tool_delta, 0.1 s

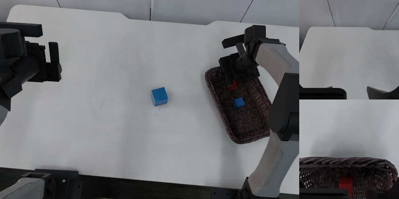R 336 828 375, -7 98 19, 95 1 30, 69. L -286 625 324, 3 70 72, 100 1 -6, 74. Camera 877, 2 94 35, 100 -2 0

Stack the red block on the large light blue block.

R496497514499500502501 L500500500500500500500
